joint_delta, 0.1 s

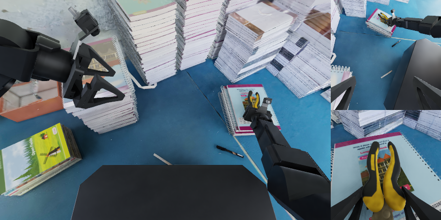R joints -18 15 -13 -35 -8 4 -3, 604 -440 115, 82 -28 -51, -31 -95 1, 57. L joints 32 -55 -33 126 82 -9 -67, 434 142 524, 18 -69 -70, -89 -42 18, 89. Torso joints 317. Base. Camera 218 27 784, 49 0 -87, 0 -100 0

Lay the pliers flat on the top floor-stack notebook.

R492500500529500500486460 L500500500500500500500501 B500500500
